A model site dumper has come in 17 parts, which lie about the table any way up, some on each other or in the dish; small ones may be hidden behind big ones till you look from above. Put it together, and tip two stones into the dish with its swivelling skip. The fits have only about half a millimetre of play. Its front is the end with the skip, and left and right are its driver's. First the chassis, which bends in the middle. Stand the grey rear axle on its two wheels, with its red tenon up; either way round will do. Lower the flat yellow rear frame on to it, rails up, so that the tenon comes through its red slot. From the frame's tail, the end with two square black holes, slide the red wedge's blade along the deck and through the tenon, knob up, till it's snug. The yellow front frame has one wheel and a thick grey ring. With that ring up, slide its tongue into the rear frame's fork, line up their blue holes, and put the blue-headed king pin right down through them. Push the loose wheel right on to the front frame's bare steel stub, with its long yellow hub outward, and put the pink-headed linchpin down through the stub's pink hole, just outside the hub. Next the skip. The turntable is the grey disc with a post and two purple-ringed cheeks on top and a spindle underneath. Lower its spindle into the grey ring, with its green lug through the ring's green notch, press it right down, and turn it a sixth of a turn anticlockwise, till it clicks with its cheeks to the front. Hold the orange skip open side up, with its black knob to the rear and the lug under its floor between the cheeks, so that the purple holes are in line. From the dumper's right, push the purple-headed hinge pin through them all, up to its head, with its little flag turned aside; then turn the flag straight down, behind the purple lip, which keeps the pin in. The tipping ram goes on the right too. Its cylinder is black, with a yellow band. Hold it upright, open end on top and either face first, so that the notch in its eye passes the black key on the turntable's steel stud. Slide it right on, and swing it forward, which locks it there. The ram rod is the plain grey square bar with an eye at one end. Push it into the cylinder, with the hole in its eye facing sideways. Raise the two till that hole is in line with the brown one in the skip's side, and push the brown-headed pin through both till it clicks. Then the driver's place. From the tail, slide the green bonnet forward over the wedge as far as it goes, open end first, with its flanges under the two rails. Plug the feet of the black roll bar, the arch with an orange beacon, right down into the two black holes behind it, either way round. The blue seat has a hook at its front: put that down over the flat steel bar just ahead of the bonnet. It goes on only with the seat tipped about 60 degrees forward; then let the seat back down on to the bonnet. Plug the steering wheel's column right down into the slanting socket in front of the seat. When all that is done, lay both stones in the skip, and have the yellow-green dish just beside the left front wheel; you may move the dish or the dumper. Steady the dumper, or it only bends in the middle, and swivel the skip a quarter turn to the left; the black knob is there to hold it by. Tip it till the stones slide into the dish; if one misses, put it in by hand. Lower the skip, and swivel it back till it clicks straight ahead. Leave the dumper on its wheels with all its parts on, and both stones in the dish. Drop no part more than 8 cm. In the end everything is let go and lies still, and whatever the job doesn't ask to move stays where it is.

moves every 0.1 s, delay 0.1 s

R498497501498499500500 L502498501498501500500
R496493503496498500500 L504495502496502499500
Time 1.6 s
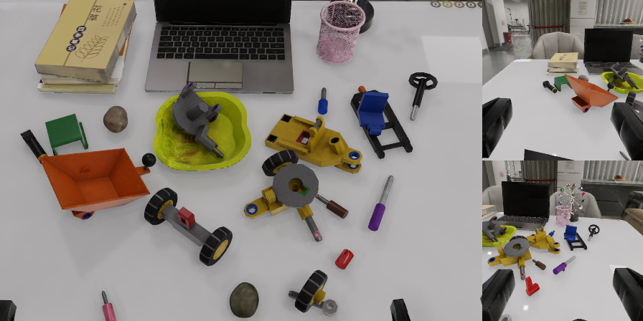C555 R558640298491510599599495510089 L419641298502507600600506498090

R492485507491496500500 L508489505490504499500
R488474510488495500500 L512484507486506498500
R485468516486493500500 L515481511483507498500
R483467520484493500500 L517481514481507498500
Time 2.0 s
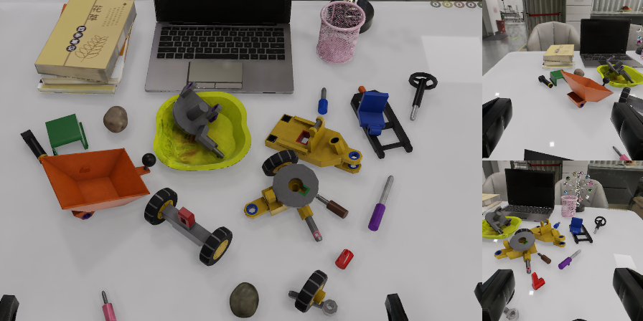C555 R556637300487522597599497515089 L421637299505518598600506494090

R480470524483493499500 L517482517480506498500
R479472527483493498500 L518483519479506498500
R477477531483494498500 L518486521479505499500
R476480533483494497500 L519488523479503499500
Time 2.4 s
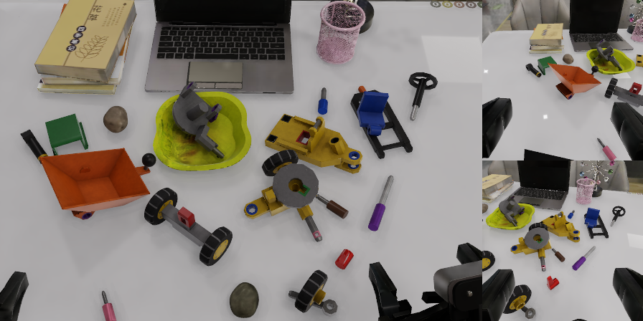C555 R549629307479542588597500524089 L426631304513539591599503485090

R484485523489497497500 L512493516486501500500
R483488524490496496500 L510495517486499501500
R482491525489497496500 L510496519486500502500
R483490524491497496500 L511496517487500502500
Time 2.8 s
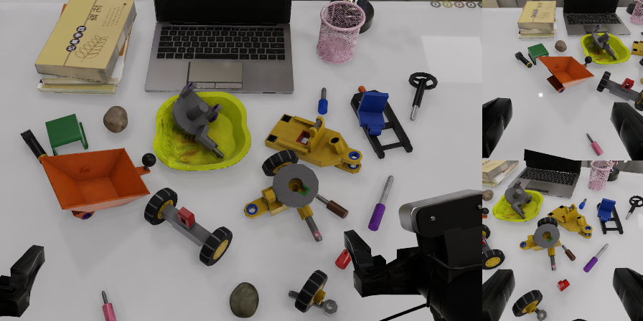C555 R542627316476557579596502528089 L431629310514555583599500483090

R485492520492497496500 L510497515489500502500
R487494517494498497500 L509499513490500502500
R488492515495498497500 L507499512491499502500
R490492512496498497500 L506499509493499502500
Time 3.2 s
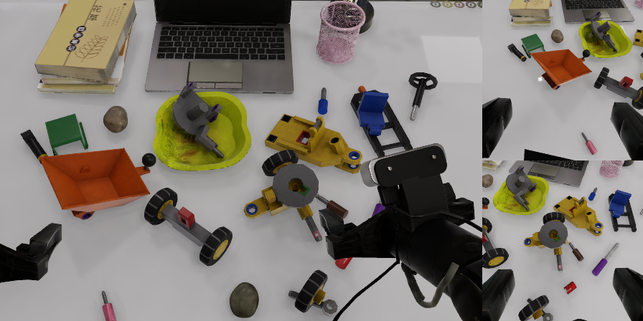C555 R537628323476567570595502531089 L434628316513565574598500482090

R493491510498499497500 L504498506494499502500
R496490506499499498500 L502497503496499501500
R497490505 L501498502496499501500
R498489504500499498500 L501498501497499501500
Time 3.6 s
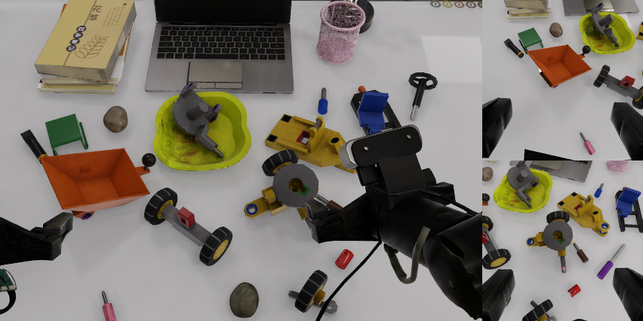C555 R533629327476571566595502532089 L436629320512570570598501482090

R497490504500499498500 L502498501496499501500
R496489505499499498500 L502498502496499501500
R498489504 L501497501497499502500
R500488501 L499497498
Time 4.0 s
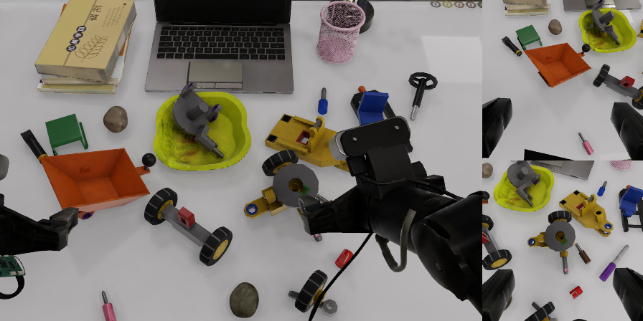C555 R531630329477574563594502533089 L438629321511573567598501482090

R502488499 L498497497
R502487498 L497497496
R503487498 L497497496
R503487498 L497496496
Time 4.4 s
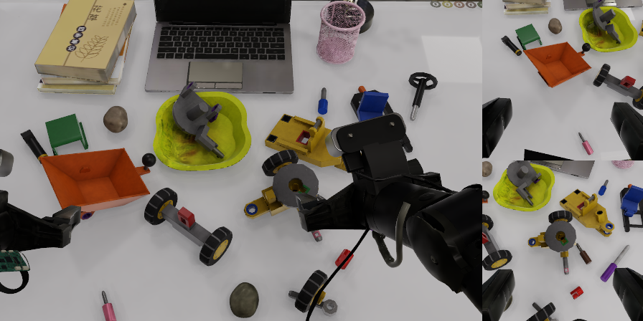C555 R531630329477574563594502533089 L438629322511574567598501483090

R503489498 L498496496
R502491498 L499496497
R501493499 L499497498
R501496499 L499497499
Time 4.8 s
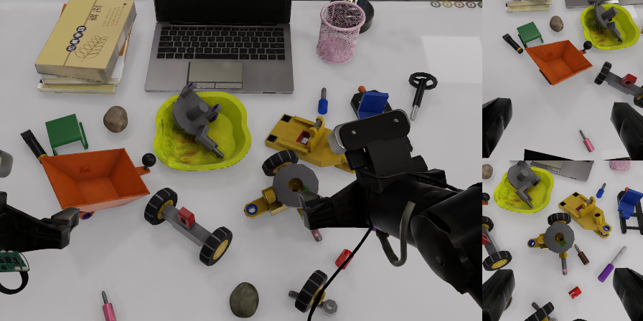C555 R532628329477574564594501533089 L437629321510574566599502483090

R500499500 L499498499
hold
hold
hold
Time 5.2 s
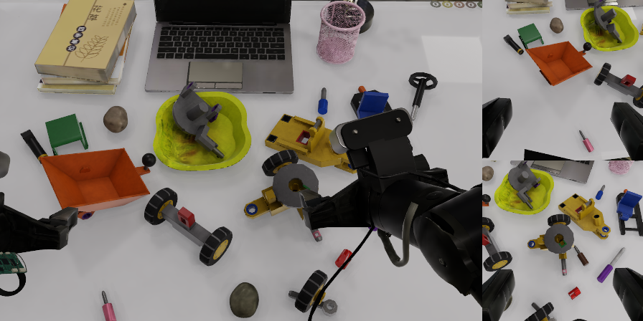C555 R532627329477573564594501533089 L437628321510574567599502483090

hold
L505504503499503500500
L511507507498505501500
L523513512496509501460
L532519518495512501460
L531517517496511501472
L533518516496511501491
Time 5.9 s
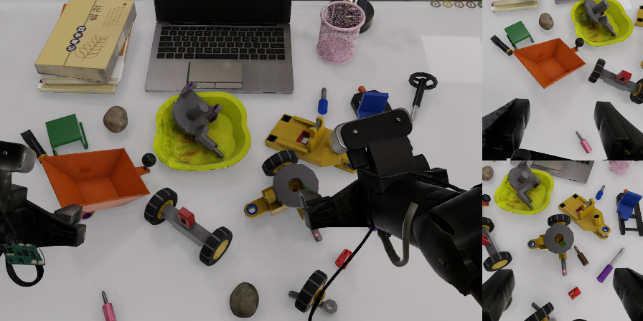C555 R532627329477573564594501533089 L443632324514577562597503475054

L535520516496511500500
L536521516496512500500
L538523514496513500500
L538524513496513500500
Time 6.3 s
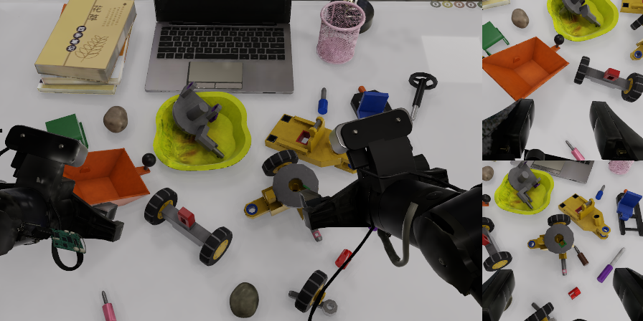C555 R532627329477573564594501533089 L452639329519581556593504463049

L537523511496512500500
L537524510496511500500
L536524508497511500500
L533522506497510499500
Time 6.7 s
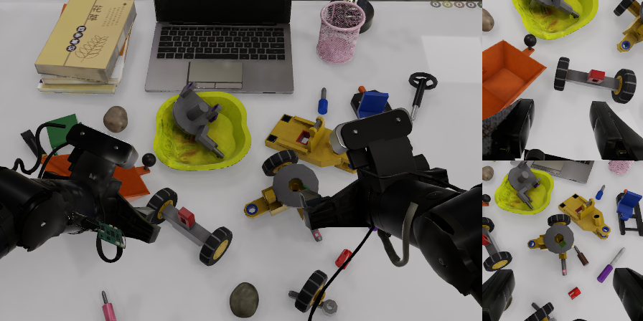C555 R532627329477573564594501533089 L463648333524584548586504450049

L524514503498507498500
L521510502499505498500
L519508501499504498500
L518508501499504498500
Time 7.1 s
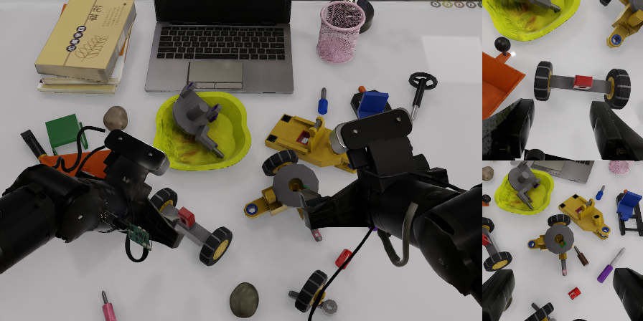C555 R532627329477573564594501533089 L470655334526586543582504443049

L516506500499503498500
L514503500499503498500
L512501499500502498500
L509498499500501497500
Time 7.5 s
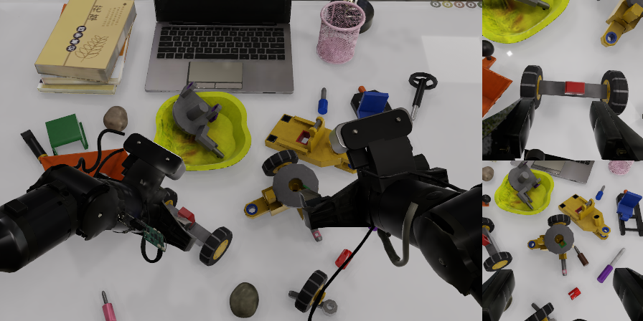C555 R532627329477573564594501533089 L473659335527587540579503439049

L509499498500501497500
L509499499500501497500
L510500499500502497500
L509499498
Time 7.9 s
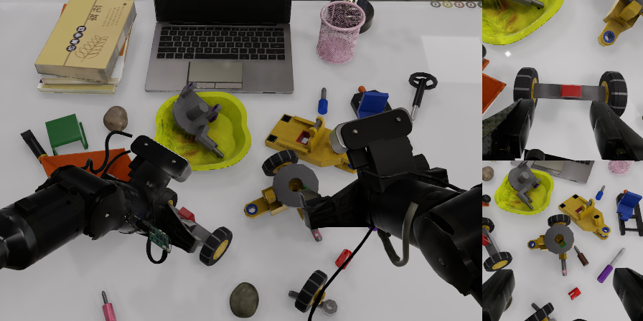C555 R532627329477573564594501533089 L475661335528588539578503438049

L508496498
L506494498
L505493498
L505493498
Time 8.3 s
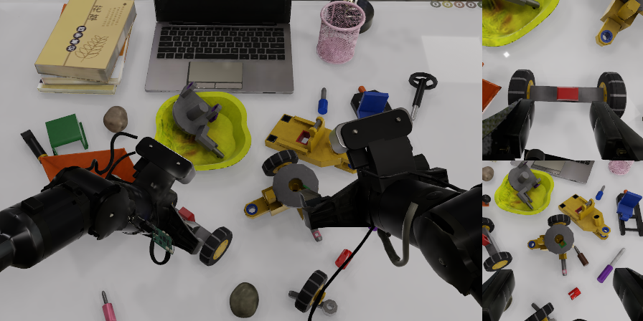C555 R532627329477573564594501533089 L476662336528588539577503437049

L504493498
L504494498
L502494499
L501495499
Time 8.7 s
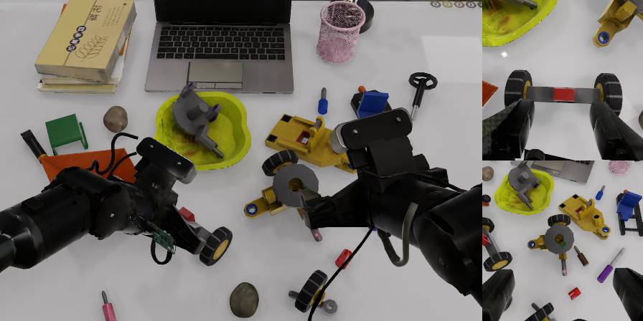C555 R532627329477573564594501533089 L477662335530587538578501437049

L500496500
L500498500
hold
hold
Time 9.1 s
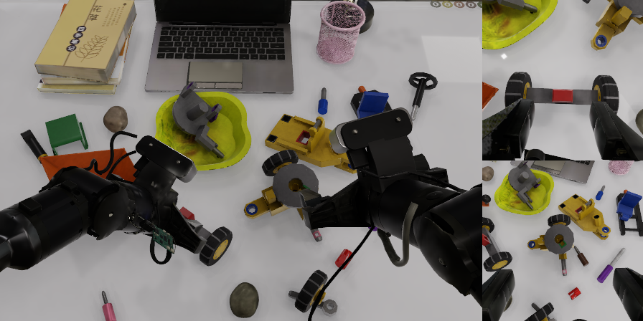C555 R532627329477573564594501533089 L477661335531587539578501437049

hold
L501504501
L503507503
L505513505
L506520507
L506522508
L506520507
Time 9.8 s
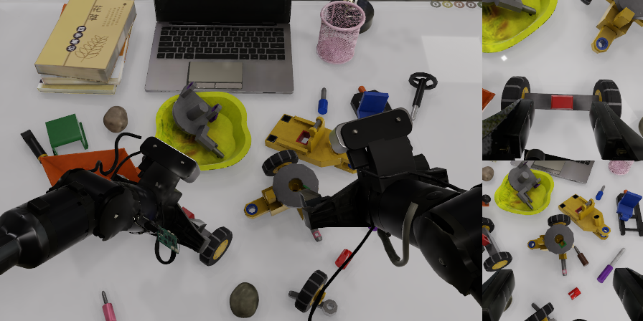C555 R532627329477573564594501533089 L479663337531586540578501437049

L504513505
L503508504
L502505503
L501504502
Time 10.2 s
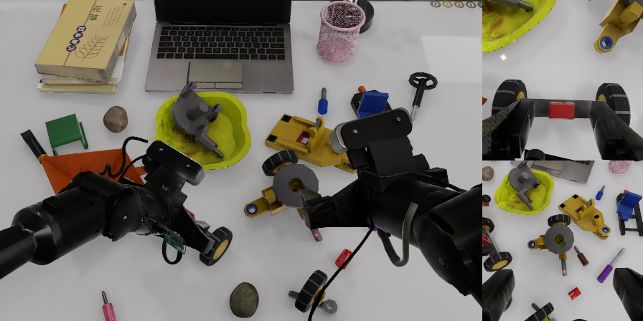C555 R532627329477573564594501533089 L480667338531586540578501437049

L501504501499499500460
L501504501499499500460
L501504501499499500465
L500504501499500500479
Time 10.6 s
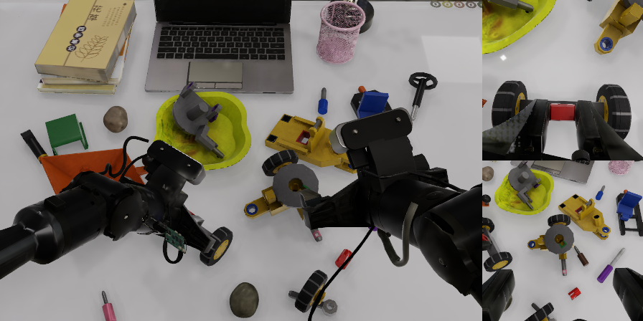C555 R532627329477573564594501533089 L480667338531586540578501437022

L500504500499500501479
L499503499499500501479
L498503498
L498503498
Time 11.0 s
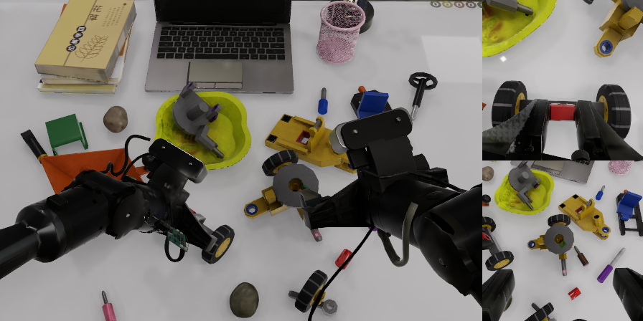C555 R532627329477573564594501533089 L480667339531586540578501437022

L498494498
L498484498
L498477498
L499470499
L501471502503500498490
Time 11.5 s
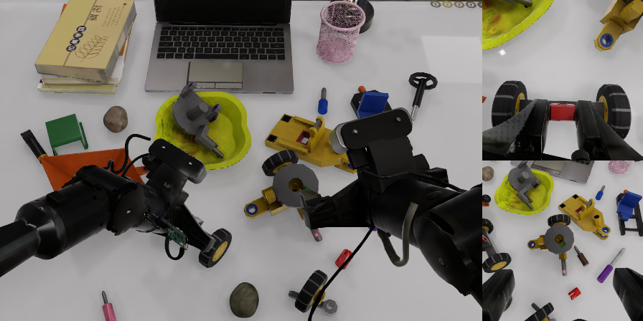C555 R532627329477573564594501533089 L479666337529589536578500437022

L502473505505500497490
L502477506505500497490
L502480505505500498490
L502480505505500498490
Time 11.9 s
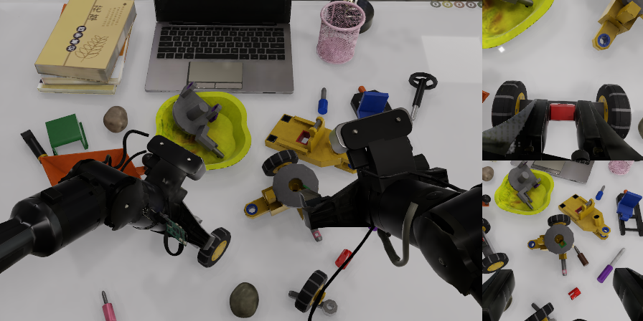C555 R532627329477573564594501533089 L479664337528589535578500438022

L502480506505501498490
L503483505505501498490
L502490503503501499490
L501496501
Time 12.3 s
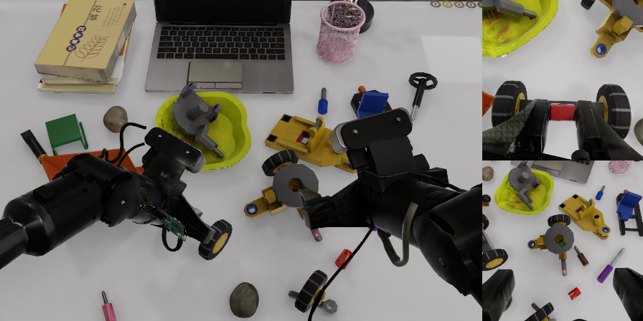C555 R532627329477573564594501533089 L480660338530588538578500438022

hold
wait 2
L498497500500502500490
L496494500500503501490
L491489498499507502490
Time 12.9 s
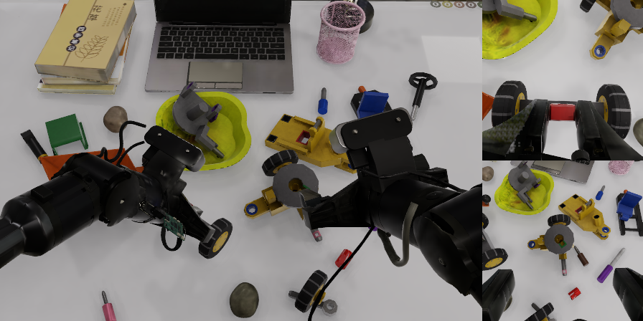C555 R532627329477573564594501533089 L480659338530587538577501437022

L488486497498509503490
L486491496497511503490
L487497495496512502490
L489505494496511501490
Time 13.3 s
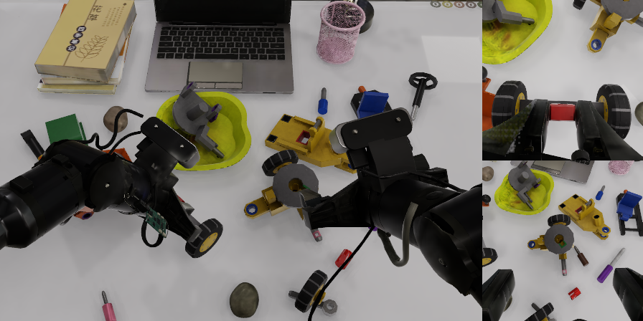C555 R532627329477573564594501533089 L477655337531589535569504428022

L491509494496510500490
L492510494497509500490
L492513492496509500490
L493514491495509499490
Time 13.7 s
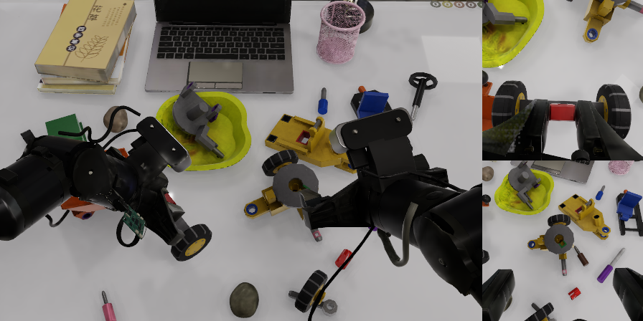C555 R532627329477573564594501533089 L474656337534589530559505419022

L493514491495508499490
L494514491495508498490
L494514491495508498490
L494514490495508498490
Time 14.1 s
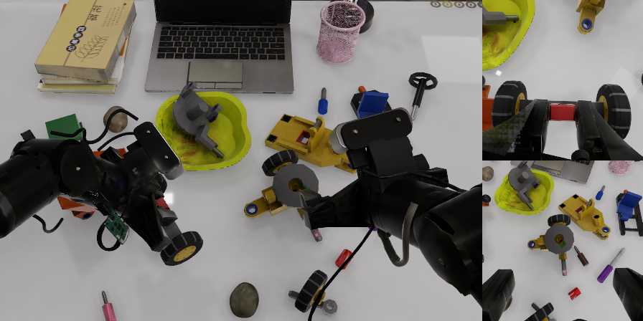C555 R532627329477573564594501533089 L472657336537589527549506413022

L495514490495508497490
L496515490495508497490
L496514490495508496490
L497514490495507496490
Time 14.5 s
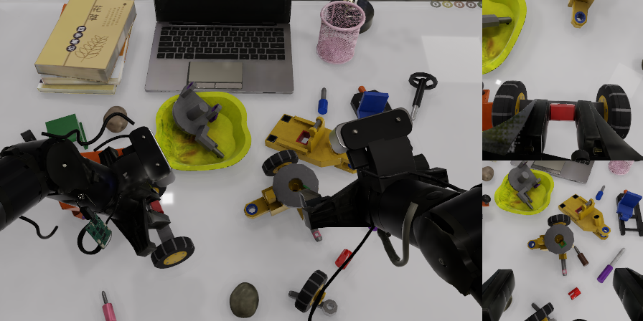C555 R532627329477573564594501533089 L470659336541588525540507408022

L497514489494507496490
L499514489494505496490
L499513490493503496490
L500513490492501497490
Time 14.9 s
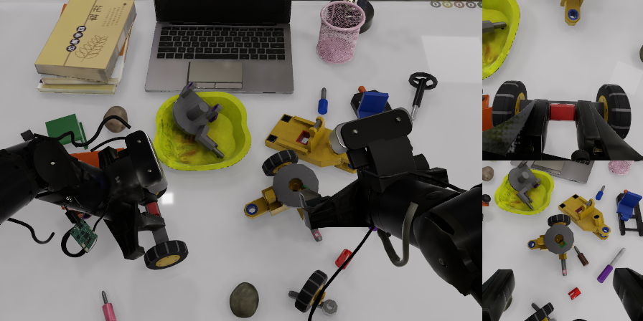C555 R532627329477573564594501533089 L468659336545586523531509405022

L501512490492499497490
L501512490491498497490
L501512490491498497490
L502512490491498497490
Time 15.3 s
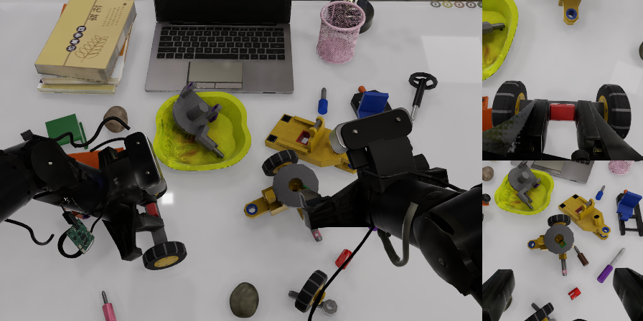C555 R532627329477573564594501533089 L468660336545586523530509405022

L501510491493499498490
L502506493495500499490
L501502496
L501500498
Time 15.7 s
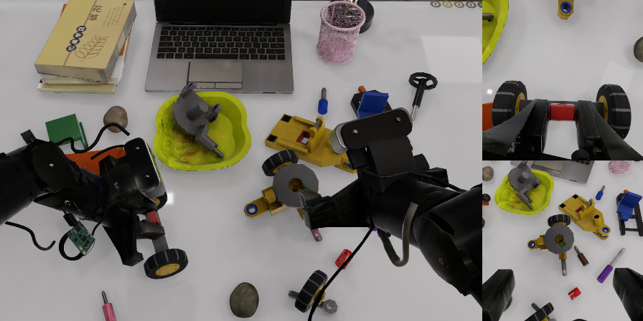C555 R532627329477573564594501533089 L468662334546587518532503405022

hold
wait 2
L500503501
L499506501500499499490
L499506501
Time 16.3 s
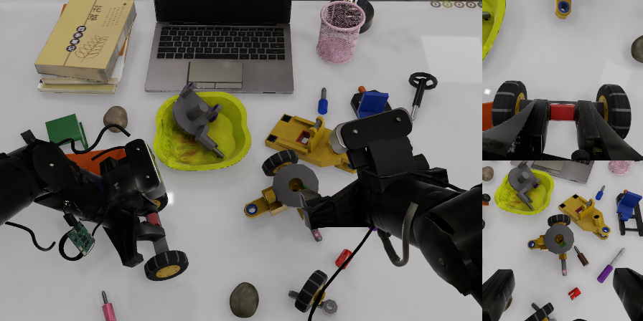C555 R532627329477573564594501533089 L469663333547587517532501405022

L499507502
L499508503
L499507503
L499507502
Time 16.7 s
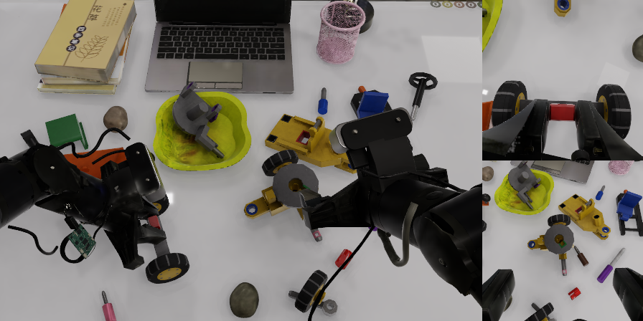C555 R532627329477573564594501533089 L469665333548586516532500405022

L499506502
L499504502
L499502502
L499501501
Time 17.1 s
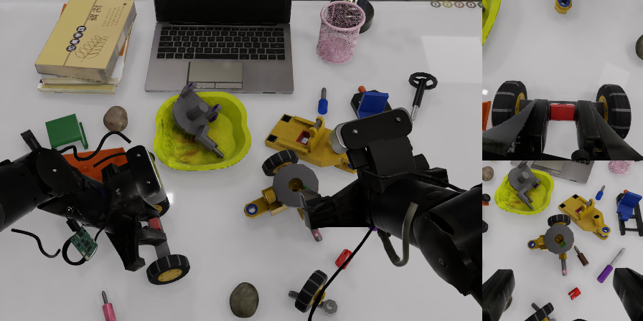C555 R532627329477573564594501533089 L469666333548586517532501405022

L499501501
hold
hold
L500500501500500500516
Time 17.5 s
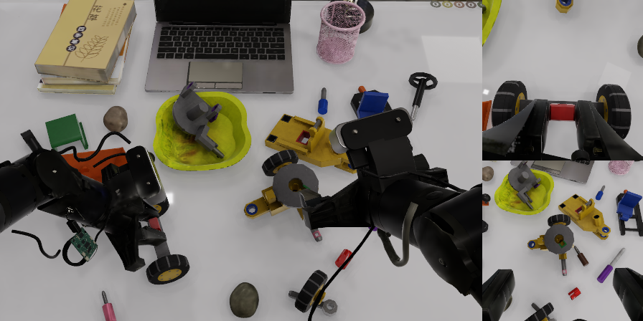C555 R532627329477573564594501533089 L468667333547586517532501405022

L500500500500500500516
L500500500500500500513
hold
hold
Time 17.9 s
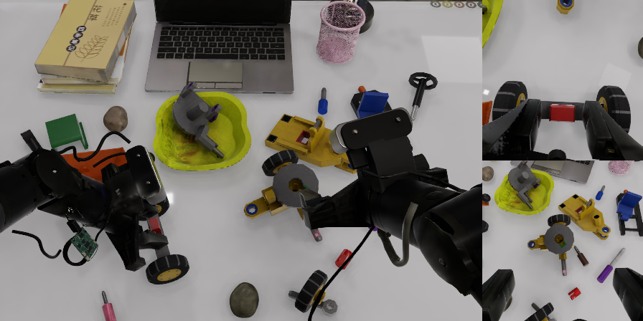C555 R532627329477573564594501533089 L468667334548586518533501406036

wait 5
L499500500
L497495499
L494490497
L490483495
L487476494
L489478494
L491483494
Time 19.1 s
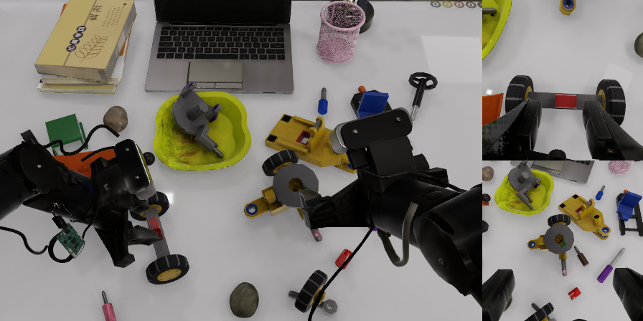C555 R532627329477573564594501533089 L465661333547586519533503405036

L495491495
L498496496
L500498498
L500499498
